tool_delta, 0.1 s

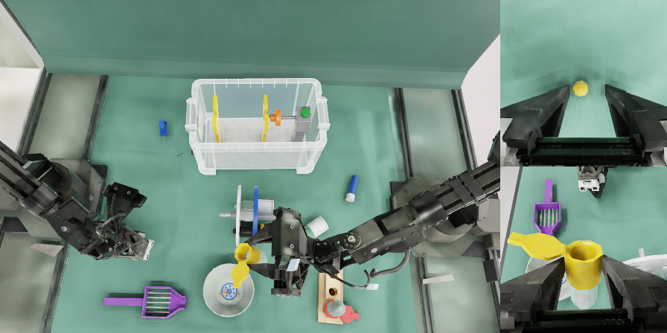R 8 725 133, -83 56 5, 5 0 100, 36. L -276 911 204, 8 97 24, 95 -1 -30, 34. Camera 924, 1 92 40, 100 -1 0

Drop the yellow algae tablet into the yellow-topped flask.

R500500500500500500464 L501495502502501499466
